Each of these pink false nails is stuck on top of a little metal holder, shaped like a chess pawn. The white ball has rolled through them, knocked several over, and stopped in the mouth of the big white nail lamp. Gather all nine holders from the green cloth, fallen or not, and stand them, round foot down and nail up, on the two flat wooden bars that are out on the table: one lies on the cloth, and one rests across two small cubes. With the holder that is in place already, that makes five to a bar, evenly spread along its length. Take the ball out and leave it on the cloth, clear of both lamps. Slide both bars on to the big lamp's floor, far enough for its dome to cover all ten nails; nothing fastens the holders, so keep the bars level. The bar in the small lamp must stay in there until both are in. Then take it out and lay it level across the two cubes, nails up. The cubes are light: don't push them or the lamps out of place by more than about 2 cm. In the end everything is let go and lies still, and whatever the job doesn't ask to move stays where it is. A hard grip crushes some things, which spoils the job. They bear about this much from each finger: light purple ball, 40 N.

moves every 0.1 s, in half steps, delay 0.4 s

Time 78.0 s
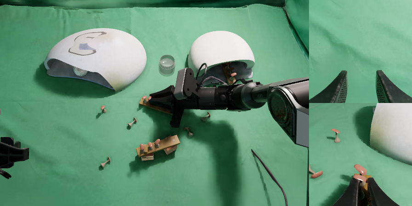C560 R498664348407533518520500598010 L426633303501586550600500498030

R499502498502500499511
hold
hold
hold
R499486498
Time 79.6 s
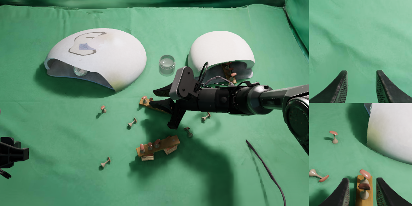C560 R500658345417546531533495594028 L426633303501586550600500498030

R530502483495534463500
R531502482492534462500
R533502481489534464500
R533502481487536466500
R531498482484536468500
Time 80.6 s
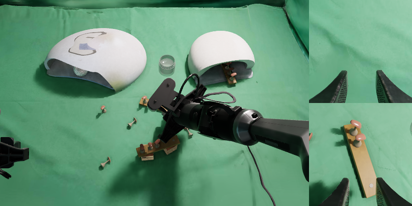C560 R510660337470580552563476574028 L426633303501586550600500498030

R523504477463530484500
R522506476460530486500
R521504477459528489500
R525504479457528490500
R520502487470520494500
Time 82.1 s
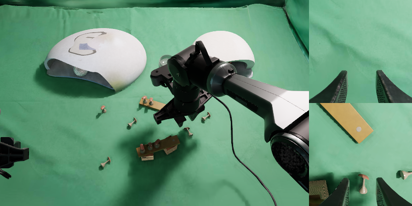C560 R520660329505600496590498543028 L426633303501586550600500498030

R503498498
R503498498
hold
hold
hold
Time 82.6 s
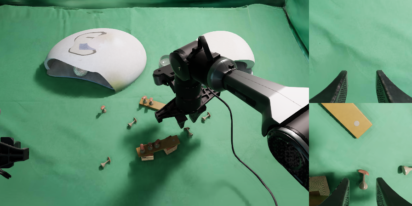C560 R521660328505599490591500542028 L426633303501586550600500498030

hold
R504522499496502498500
R506544498491504497500
R505552497491504497500
R502550496494502499500
R499530498
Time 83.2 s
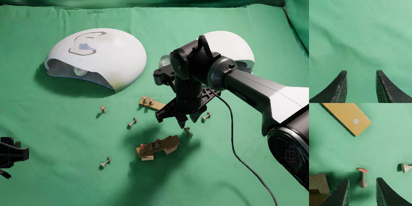C560 R521660328505599490591500541028 L426633303501586550600500498030

R497516499
R498508501
R500506500
R499506498500500500495
R499504498500500500495
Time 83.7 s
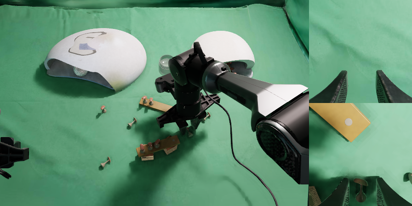C560 R522668327508598484592499540028 L426633303501586550600500498030

R499502498500500500494
R499502498500500500494
R500502500500500500494
R500500500500500500494
R500500500500500500494
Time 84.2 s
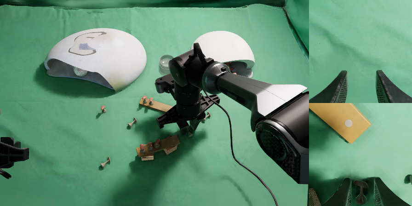C560 R522668327507598484592500540023 L426633303501586550600500498030

R500500500500500500494
R500500500500500500495
R500500500500500500495
R499486498502498499507
R499472498503496498500
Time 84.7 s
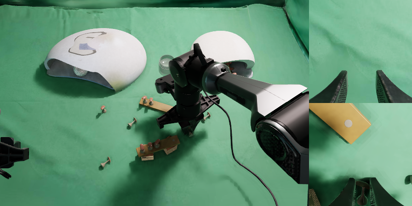C560 R522669327507598484592500540015 L426633303501586550600500498030

R497470499515490497500
R496468505528486499500
R493474507538478499500
R490478514543474500500
R488480515545472504500
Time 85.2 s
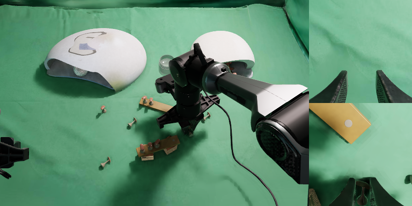C560 R522668327507599485592499540015 L426633303501586550600500498030

R488478515547472505500
R488478515546470508500
R487478516544468509500
R485478517542468513500
R482476517541466516500
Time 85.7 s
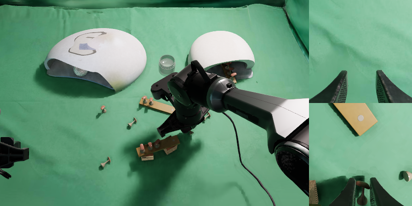C560 R522665327508599509585489551015 L426633303501586550600500498030

R479476519539466520500
R476476518539466522500
R474476519535466525500
R474474522533466529500
R473474525528466532500
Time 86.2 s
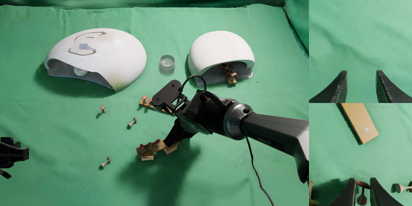C560 R521664329497594535574479563015 L426633303501586550600500498030

R473474525526466536500
R470476524522466538500
R468476524518466538500
R465482523512466540500
R465488520506468539500
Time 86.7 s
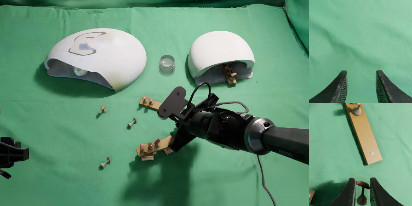C560 R517662332471582549563477574015 L426633303501586550600500498030

R467490519502466539500
R467486522503466541500
R468482524503466541500
R467480522502464539500
R468480524504464538500
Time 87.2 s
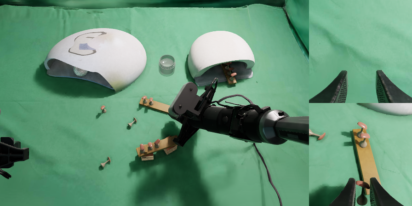C560 R512660336441566547552487585015 L426633303501586550600500498030

R467480522503462537500
R477484513502474525500
R485494510504482517500
R489504509504488509500
R490508511507490507500
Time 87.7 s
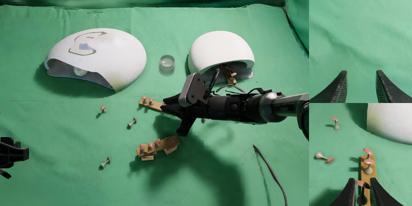C560 R506659341417547530534499594015 L426633303501586550600500498030

R492506513509490506500
R493504512509490506500
R493504512509492506500
R492504510506492506500
R494502509508492504500
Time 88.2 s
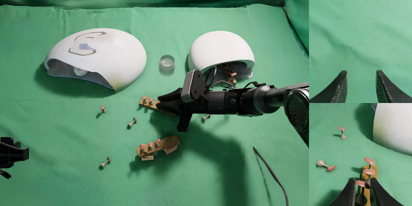C560 R503661343410538522524503597015 L426633303501586550600500498030

R497500507506494501500
hold
hold
hold
hold
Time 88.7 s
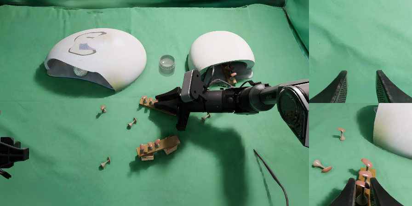C560 R502662345408534519520501598015 L426633303501586550600500498030

hold
hold
hold
hold
hold
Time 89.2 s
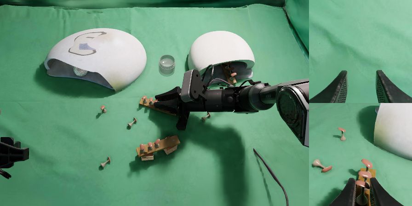C560 R502662345408534518519500598015 L426633303501586550600500498030

R500500500500502500514
R500500500500502500508
hold
hold
hold
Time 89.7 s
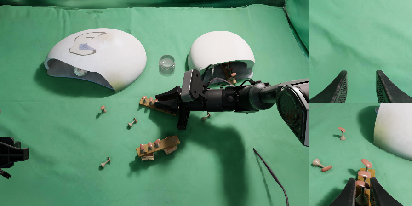C560 R502662345408534518519499598017 L426633303501586550600500498030

hold
hold
R500484500
R500468500
R501460497499504498500
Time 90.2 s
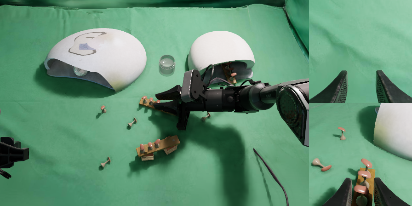C560 R502662345408534518519499598023 L426633303501586550600500498030

R501460494496506498500
R506474491492518491500
R512484492487528487500
R518492495483536482500
R519494497483540482500
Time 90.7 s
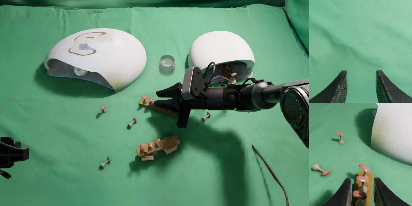C560 R502659346408534520521499598023 L426633303501586550600500498030

R522494497483542482500
R522494497486542483500
R524494496485542484507
R524496496485542484507
R524496496483542485500
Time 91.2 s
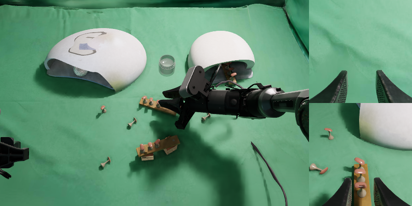C560 R506657344419547535541505591023 L426633303501586550600500498030

R526496495482544488500
R526496495481544489500
R527496494481544489500
R527498494480544492500
R527498494478544493500
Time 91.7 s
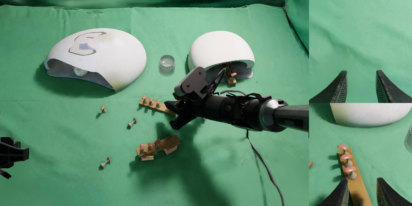C560 R512658343439561550566506574029 L426633303501586550600500498030

R524496496480542494500
R522492497481542496500
R519488500480542499500
R519486500479542502500
R517488501479542502500
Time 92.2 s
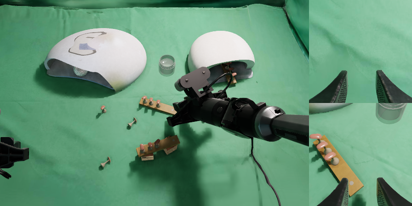C560 R518659342461574555586508550029 L426633303501586550600500498030

R517488501478542503500
R514488500476542504500
R516492499476542504500
R515496497474540505500
R517500496472540504500
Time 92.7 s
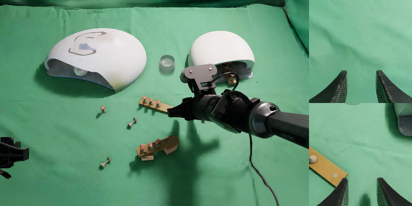C560 R524660341480583551597511521029 L426633303501586550600500498030

R517500496472540504500
R521500498473540506500
R522500500471540507500
R522500500471540507500
R521500498469540508500
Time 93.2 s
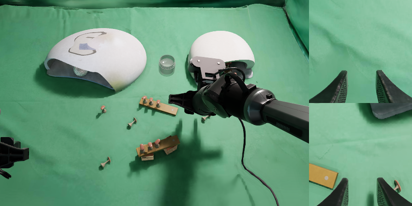C560 R527659340491591540599514491029 L426633303501586550600500498030

R521500498471540510500
R521500498469538511500
R521500498469538511500
R519500497469536511500
R519500497469536511500
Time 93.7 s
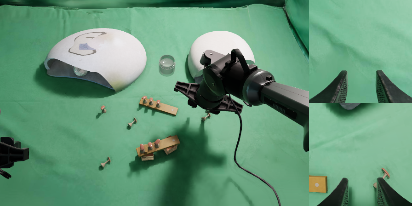C560 R531659339495597522592513462029 L426633303501586550600500498030

R512500497478526507500
R512498500477524508500
R512498500475526509500
R512498500479522509500
R513498498478522510500
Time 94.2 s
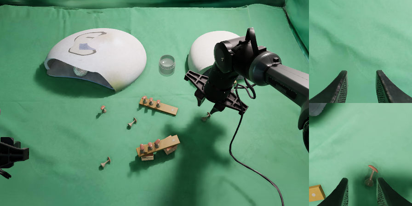C560 R535660339491599504578510439029 L426633303501586550600500498030

R513498498476524511500
R512498500479520509500
R506498498486514504500
R502498499494506502500
hold
